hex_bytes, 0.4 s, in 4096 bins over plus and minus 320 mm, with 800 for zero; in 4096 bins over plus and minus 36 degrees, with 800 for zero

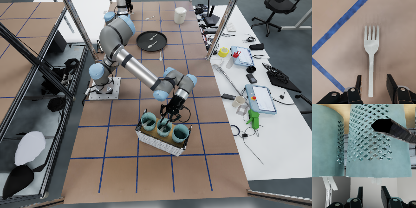R 46 728 274, -54 31 -78, 83 1 -57, 31. L -346 972 1947, 0 100 0, 76 0 -65, 40. Camera 1022, 0 88 48, 100 0 0

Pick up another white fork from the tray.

79C8007A87F59BA8028B78008008008008008008CB
